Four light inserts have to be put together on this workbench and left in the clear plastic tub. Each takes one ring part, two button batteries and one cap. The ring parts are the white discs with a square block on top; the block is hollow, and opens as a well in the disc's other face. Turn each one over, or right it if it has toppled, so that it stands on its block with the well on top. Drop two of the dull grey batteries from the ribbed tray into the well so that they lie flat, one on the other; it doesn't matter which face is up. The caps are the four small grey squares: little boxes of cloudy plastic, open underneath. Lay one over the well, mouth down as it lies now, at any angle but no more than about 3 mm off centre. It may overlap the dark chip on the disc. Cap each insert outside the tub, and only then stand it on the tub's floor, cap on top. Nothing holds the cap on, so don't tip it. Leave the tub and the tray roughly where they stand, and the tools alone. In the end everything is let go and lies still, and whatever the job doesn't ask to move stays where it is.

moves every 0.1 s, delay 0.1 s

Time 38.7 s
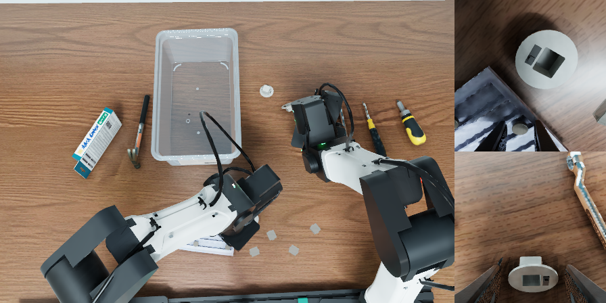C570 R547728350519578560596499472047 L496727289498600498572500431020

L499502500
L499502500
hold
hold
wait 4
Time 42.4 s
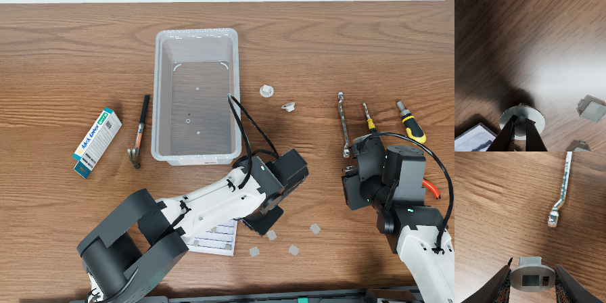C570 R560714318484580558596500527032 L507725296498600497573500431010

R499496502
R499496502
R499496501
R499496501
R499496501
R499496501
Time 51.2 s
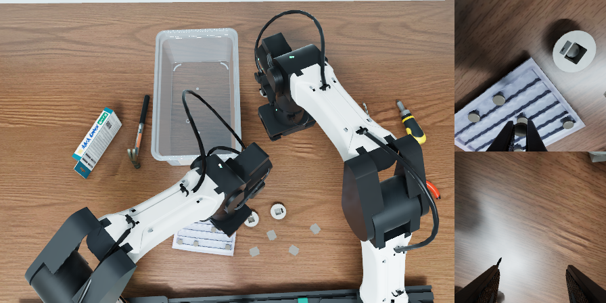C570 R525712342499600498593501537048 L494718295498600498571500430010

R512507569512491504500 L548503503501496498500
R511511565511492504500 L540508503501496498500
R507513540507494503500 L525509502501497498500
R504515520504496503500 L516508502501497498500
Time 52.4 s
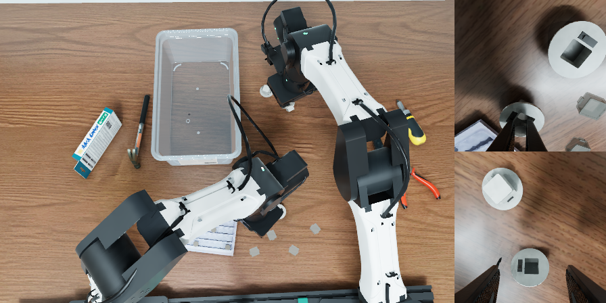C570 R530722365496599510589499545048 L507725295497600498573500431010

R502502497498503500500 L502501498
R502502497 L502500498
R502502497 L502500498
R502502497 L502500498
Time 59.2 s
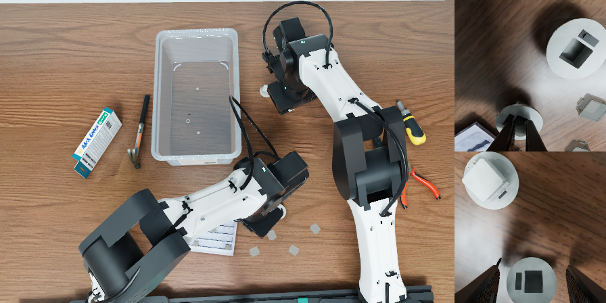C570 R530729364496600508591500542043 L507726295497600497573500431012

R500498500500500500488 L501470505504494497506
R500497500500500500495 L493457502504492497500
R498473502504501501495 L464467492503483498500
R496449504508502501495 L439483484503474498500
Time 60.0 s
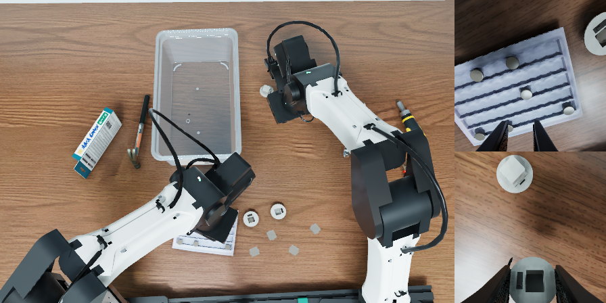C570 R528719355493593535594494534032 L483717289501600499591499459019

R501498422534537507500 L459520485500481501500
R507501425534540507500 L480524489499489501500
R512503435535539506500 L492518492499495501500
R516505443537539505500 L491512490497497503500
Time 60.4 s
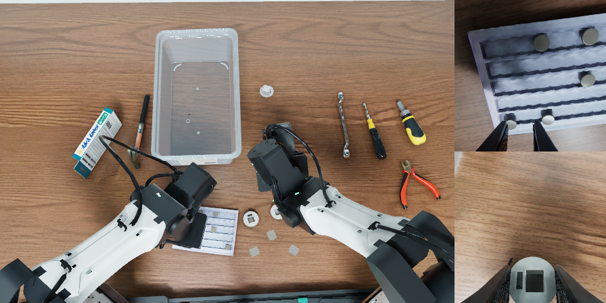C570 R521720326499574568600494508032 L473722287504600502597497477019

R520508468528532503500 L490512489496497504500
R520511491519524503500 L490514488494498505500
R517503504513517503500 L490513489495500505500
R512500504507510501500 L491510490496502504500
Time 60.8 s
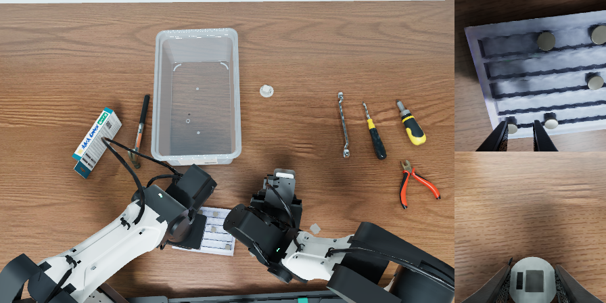C570 R522725314515556581599497483032 L472724287502600500597498477019

R509497503505507500500 L492507491497502503500
R506498502504505499500 L492507491498502503500
R506498502503504499500 L492507491498501503500
R505499502503503499500 L492507491498500503500
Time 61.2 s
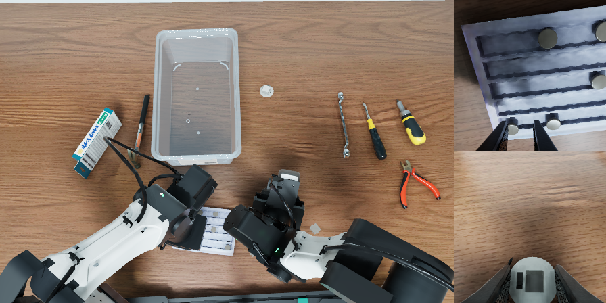C570 R524725315518554582598499478032 L472724286502600499597498476019

R505499501502503498500 L492507491498500503500
R505499501502503498500 L492507491498500503500
R505499501502503498500 L492507491498500503500
R504499501502503498500 L492506492498500503500
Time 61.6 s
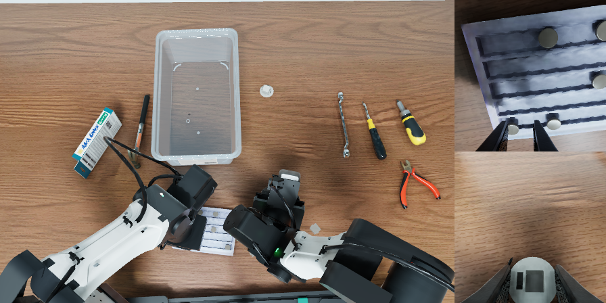C570 R524725315519553582598500478032 L472724286502600499597498476019

R504499501502503498500 L492506492498500503500
R504499501502503498500 L494505494498500503500
R504499502502502498500 L494504494
R503499502502502498500 L494504494
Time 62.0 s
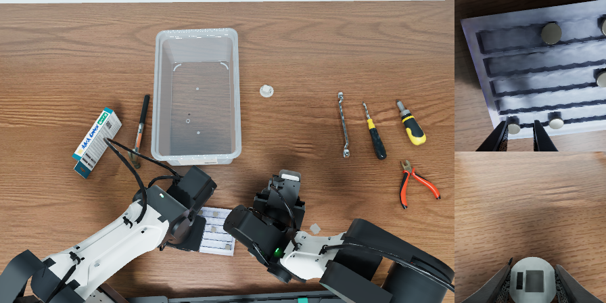C570 R524725314519553582597500478032 L471725286501600498597499476019

R504499501502502498500 L494504494
R504499501502502498500 L494504494
R504499501502502498500 L494504494
R504499501502502498500 L494504494
R504499501502502498500 L494504494
R503500501502502498500 L495503495
R502500501 L497502497
L498501498
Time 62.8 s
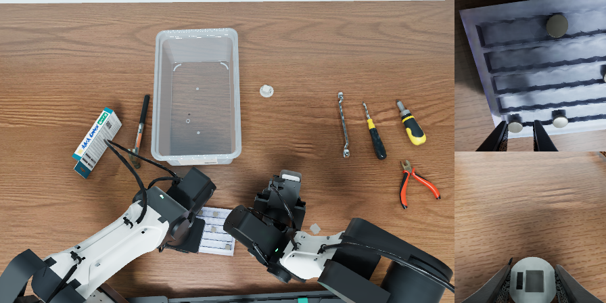C570 R525725315521552583597498477032 L470726285500600497597499476019

L499501499
L499501499
L499501499
L499501499
hold
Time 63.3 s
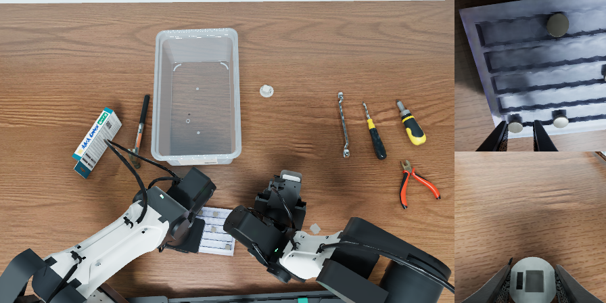C570 R526725315522552583597498476032 L470726285500600497597499476019

R498499501
R498499501
R498499501
R499504501 L497503499
R499509501 L496505498
R500508500 L497504498
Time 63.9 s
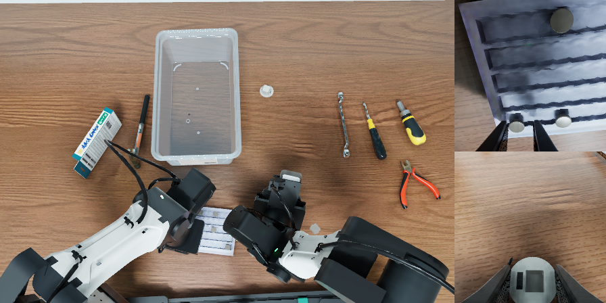C570 R525726315521551583597499476032 L470727284499600496597500476019

R502505499 L500502501
R502501499 L501500503
L501500503
R501501499 L501500503
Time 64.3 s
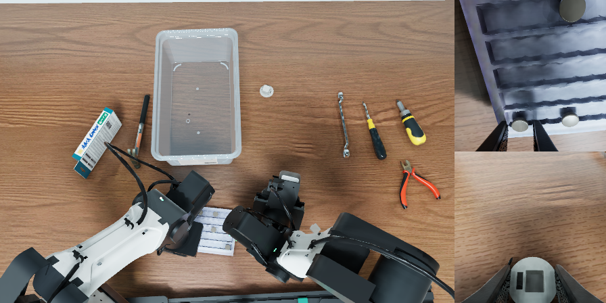C570 R525727315521551583597499476032 L469727283499600496597500476019

L501500503
L501500503
L501500503
hold
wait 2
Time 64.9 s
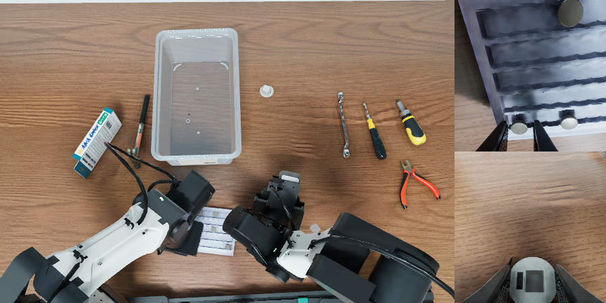C570 R525727315521551583597499476032 L469727283499600496597500476019

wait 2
R497495502501500502518 L500499500500500499489
R492489505502500503518 L500499500500500499489
R492480506501500503511 L500499500500500499495
R491470507501499503500
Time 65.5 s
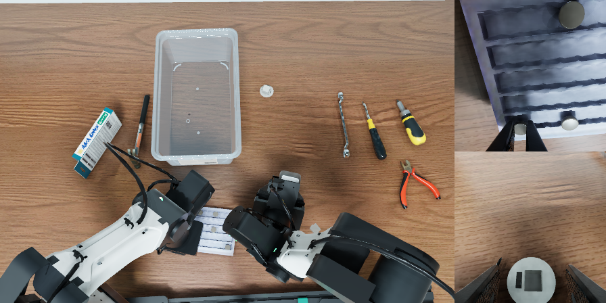C570 R525727315522552583597497476048 L469727284499600496597500476010

R488460511502498505500
R488458514502496505500 L501498500
R490467533498480501500 L505484505502501498500
R493475552495465496500 L509470510505501496500
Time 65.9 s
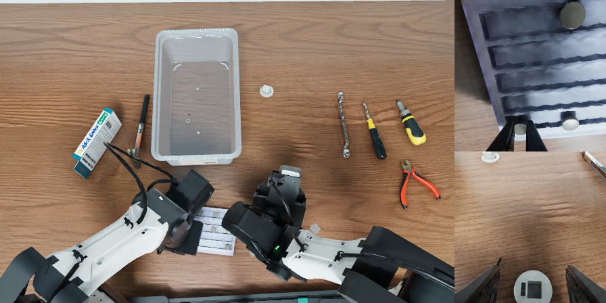C570 R524718317519551584597500478048 L469727283499600496597500476010

R492487567492450488500 L521455514506499495500
R482501570489438481500 L532446517507497494500
R470504571488431484500 L555464521504497496500
R461498571489427490500 L574484524503497496500
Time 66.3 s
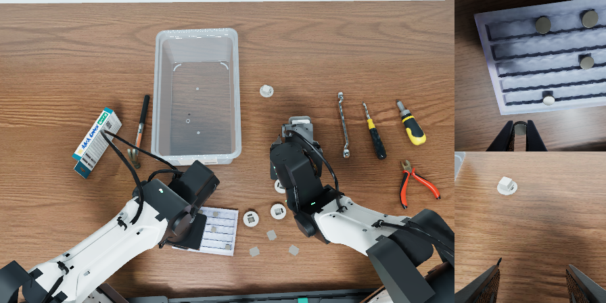C570 R529715340496559580599494509048 L474716286500600498597500476010

R461491567492427495500 L579499521500496499500
R462485567495428499500 L574502517499495500500
R465484563499432503500 L571498518500495498500
R469485561503436506500 L569498518501496498500
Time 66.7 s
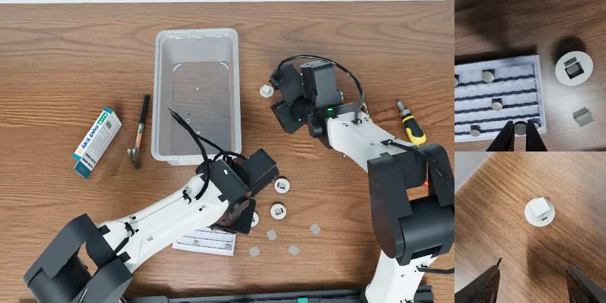C570 R525720364462579548576498565048 L497717293499600498597500475010

R475492541508454508500 L567502516501496498500
R481498525513470509500 L567507514500497498500
R487495507509483508500 L545513507500497499500
R491490505506489507500 L525516501
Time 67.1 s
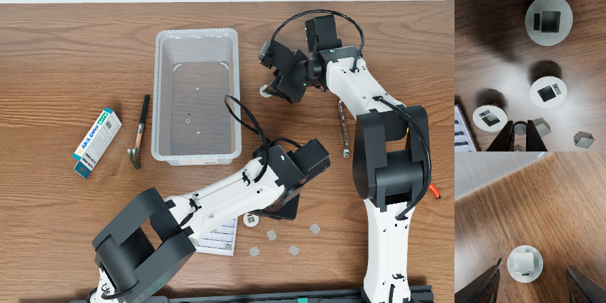C570 R520724375445579527544501590048 L517720299500600498597500477010

R493486506505493507500 L511509498
R494487506504494506500 L509503498
R493495500501497505500 L503505494
R493502496498499504500 L499510491498500501500
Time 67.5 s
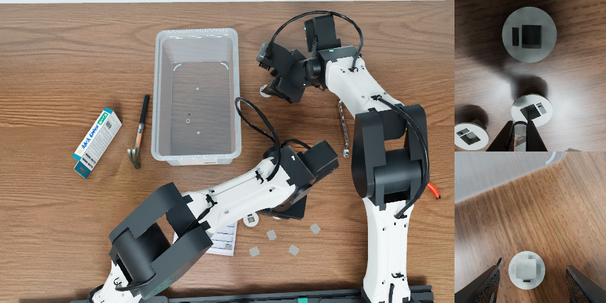C570 R519723376442578526540499592048 L520723300500600499598500479010

R494503496498499504500 L496509492498501502500
R496503496498500504500 L497505496498503501500
R496502497498499504500 L499503497499503501500
R497502496498499504500 L501503497
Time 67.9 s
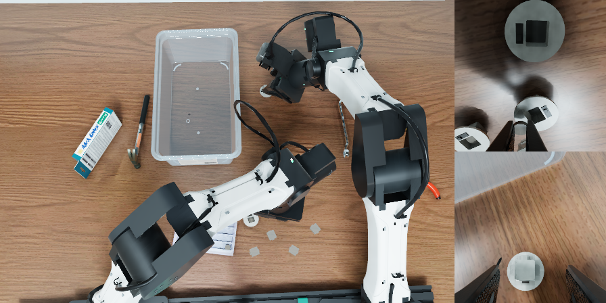C570 R519724376442577526541499591048 L519724299499600498598501478010

R496500497498499504500 L501503496
R496501497498499504500 L501503496
R496501497498499504500 L501503496
R496501497498499504500 L501503496
R496501497498499504500 L501503496
R497501497498499504500 L500503497
R496501497499498504500 L500502498
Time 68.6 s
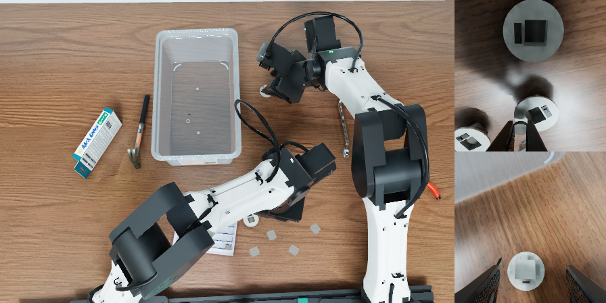C570 R519724376442577526541500591048 L519725299499600498597501477010

R496501497499498504500 L500501498
R496501497498498504500 L501501498
R496501497498498504500 L501501498
R496501497499498504500 L501501498
R496500497499498504500 L501501498
R497500497499498504500 L501500498
R496500497499498504500
R496500497499498504500
R496500497499498504500
R496500497498498504500
R497500497499499503500
R498500498
R498500498
R498500498
R498500498
R498500498
R498500498
R498500498
R498500498
R498500499
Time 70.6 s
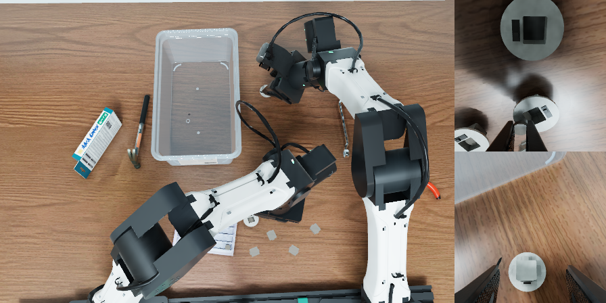C570 R519724376442577526541500591048 L519725299498600497597501476010

hold
hold
hold
hold
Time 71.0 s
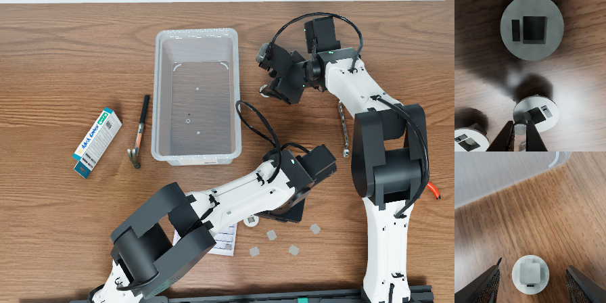C570 R518724375440576525540501592048 L519725299498600497597501476010

hold
hold
hold
hold
R500504501500500500484 L506500501500500497500
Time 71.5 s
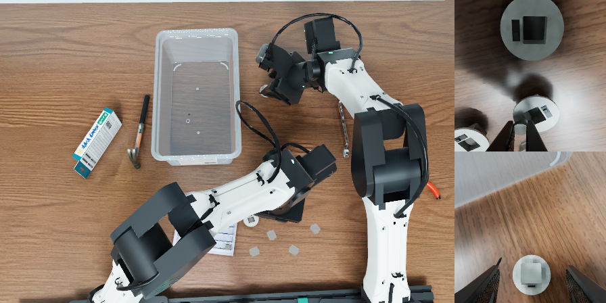C570 R518724375440576525540502592048 L519725299498600497597501476010

R500509501500500500484 L511499502500500494500
R500511501500500500491 L509499502500500495500
R500511499 L505499500
R501507498 L503499500
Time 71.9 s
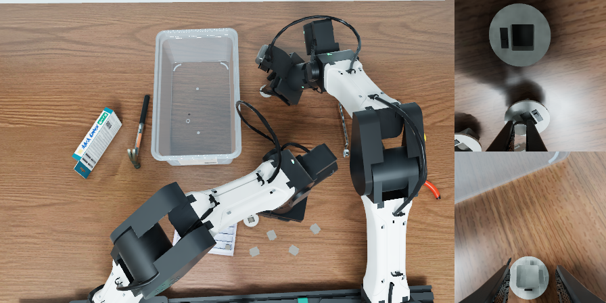C570 R518726376440576525540501592033 L521725299501600498597498476010

R501505497 L502499500
R500503498 L502500500
R500503498 L502500500
R500503498 L502499500
R501503498
R501502498 L502500500
R501502498 L502500500
R500502498
R500502498
R500502498 L502499500
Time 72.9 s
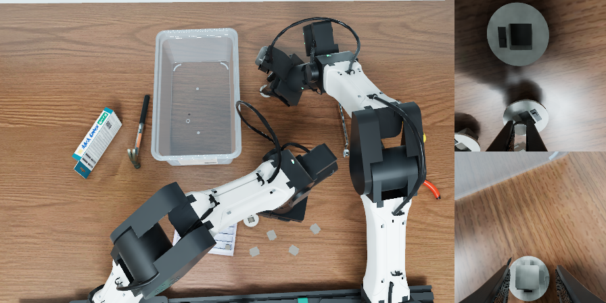C570 R518727376440576525540501592033 L521725299502600498597498476010

R500502498
R500502498
R501502498
hold
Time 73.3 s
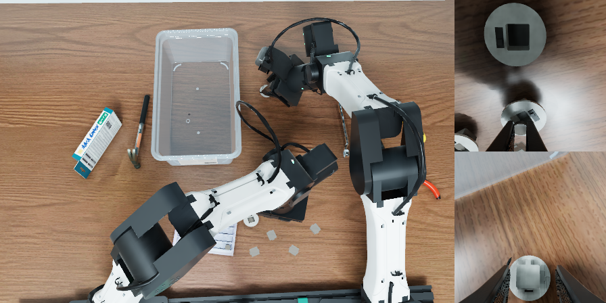C570 R518728375440576525540502592033 L521725299502600497597497476010

hold
hold
hold
R500500500500500500477 L504491503502500498510
R500500500500500500477 L507483505503500496510
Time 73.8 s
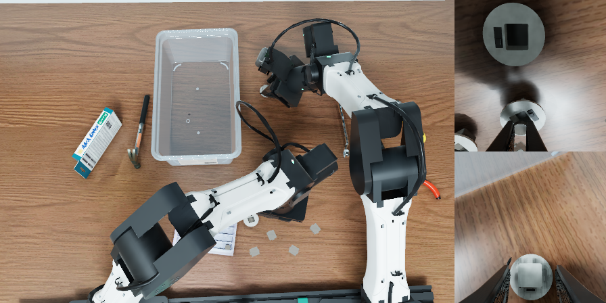C570 R518728375440576525540502592027 L522725299502600497597497476012

R500498500500500500489 L505465506503500491506
R500497500500500500495 L504447506503500486500
R498470504503501501495 L493442503504503471500
R498444507505502501495 L479449500504505459500
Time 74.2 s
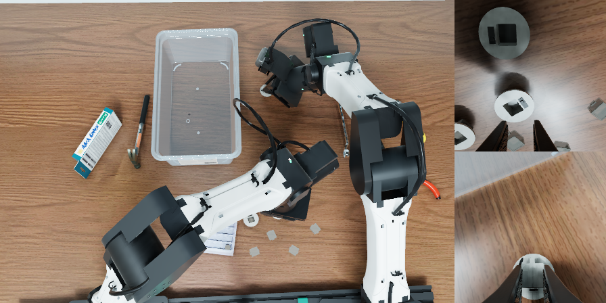C570 R518728375440576525540502592016 L523718299512599499596488475019

R495432488503511505505 L466459496506509456500
R493422475503520508500 L468465491508514456500
R489425456499529514500 L474466487515519458500
R485439447494534519500 L476465485520521460500
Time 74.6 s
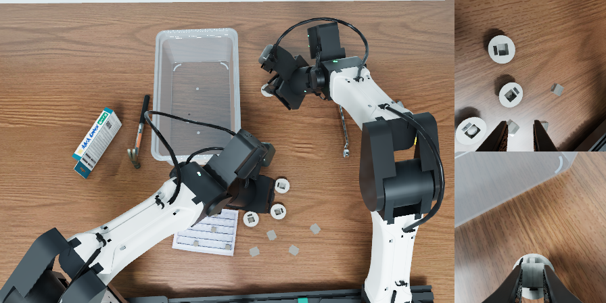C570 R518715369439573532550504587016 L515705302558581510578447467019

R487456446489534523500 L477465484526522464500
R491466450485533525500 L477465484530522466500
R493467455485532527500 L478467483534522471500
R492465456485530529500 L477469482536522475500
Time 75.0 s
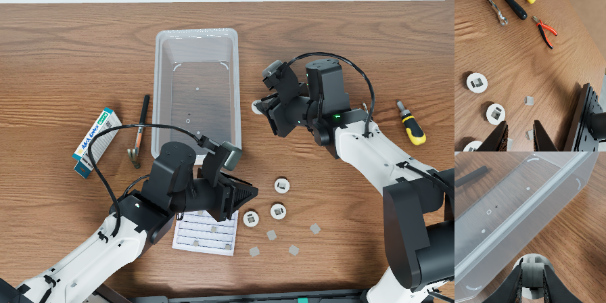C570 R512703351435560546570523568016 L507694303588544518545437437019

R491462454484529534500 L478474483538522480500
R492462452483528538500 L477478484539521483500
R493463450479525543500 L479482483538520488500
R493464450477523547500 L480487483534518492500
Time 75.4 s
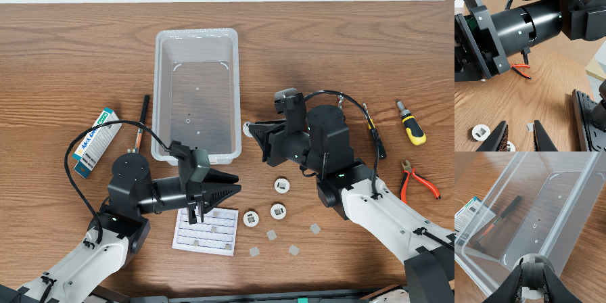C570 R507693333429542557570554547016 L500683302598512515519467408019

R493465452474520549500 L485485488529514494500
R494467453472517550500 L489484494524511496500
R497470460472513548500 L493497493510507499500
R499473466473511545500 L494506492502504501500
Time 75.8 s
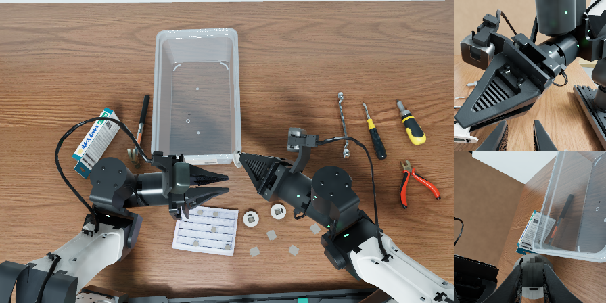C570 R502683315422518560538589524016 L496677300600501504504497400019

R502478477477509536500 L496506495
R504481485482508528500 L496505497
R506485496490508518500 L496503498
R506488502495507511500 L496503498
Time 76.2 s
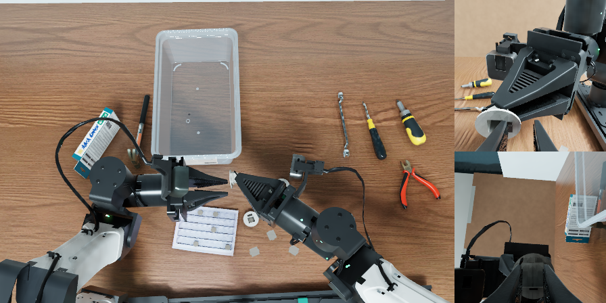C570 R500678305421503561506600503016 L495678299600501501501499400019

R506491505498506506500 L496503499
R505492504500505504500 L496503499
R503497504500504501500 L496503499
R502503505499504499500 L496503499
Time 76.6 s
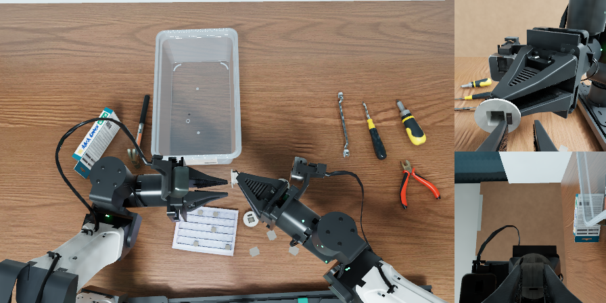C570 R501677305422501563500600498016 L495678299600502501501499400019

R502503504499504499500 L496503499
R503500504500504500500 L496503499
R503496503501503500500 L497501499
R503497503501503500500 L498500499
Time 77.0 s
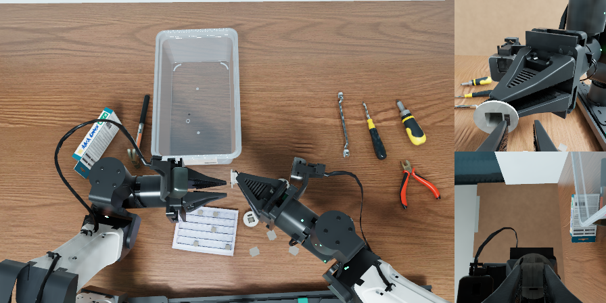C570 R501679305422503563501600497016 L495679299600502502502498400019

R503496503501503501500 L499498499
R503495503502503501500 L499498500
R503495503502503501500 L499498500
R503495503502503501500 L499498500
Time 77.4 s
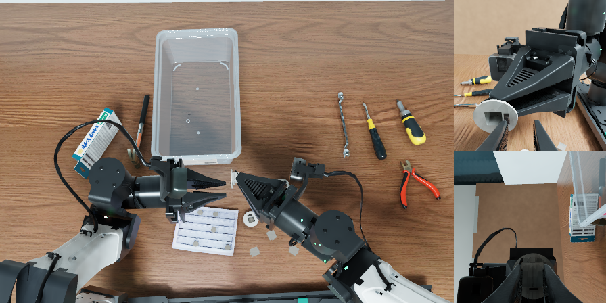C570 R501679305422504563502600496016 L495679299600502502502498400019

R503495503501503501500 L499498500
R503495503501503500500 L499498500
R503495503502503500500 L500498500
R503493503502503501500
